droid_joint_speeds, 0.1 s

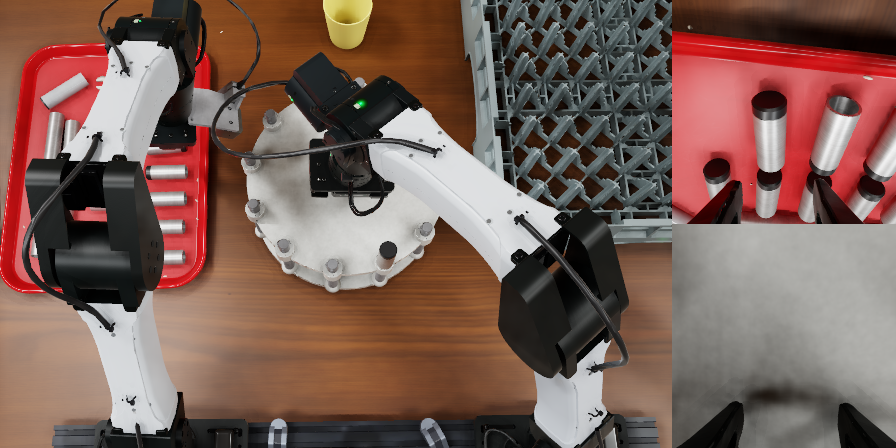R joints 39 118 101 -65 1 38, 335 18 118, 11 8 -99, 0 -100 -8, 47. L joints -3 126 103 -65 -15 81, 432 273 77, 3 26 -97, -99 -10 -6, 35. Camera 27 36 915, 30 -1 -95, -1 -100 0

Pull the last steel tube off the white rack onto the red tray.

[0.00, 0.00, 0.00, 0.00, 0.00, 0.01, 0.48, 0.03, -0.61, -0.56, 0.13, 0.52, -0.15, 0.61]
